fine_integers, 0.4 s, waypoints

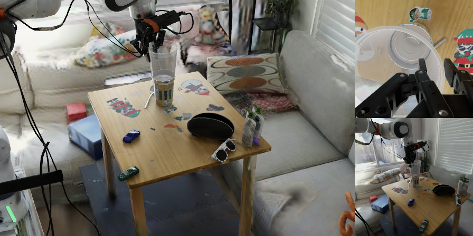R 602 83 216, 16 4 -99, -98 -14 -17, 30. Camera 71 -1202 875, 37 75 -56, 90 -44 0
60224,8318,21623,-22712,19622,-1455,2999

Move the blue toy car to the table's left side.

59310,8186,24581,-22556,19554,-1652,3045
